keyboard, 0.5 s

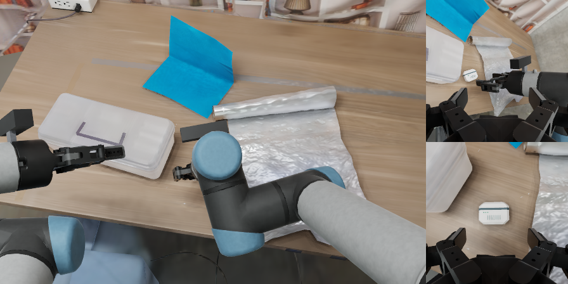R -16 789 382, -8 93 35, 98 1 21, 85. L -185 598 321, 74 53 41, 65 -72 -25, 85. Camera 873, 0 86 50, 100 0 0

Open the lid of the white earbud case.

R> a3 f3 w2 q1 L> a3 r3 s2 q1 l1
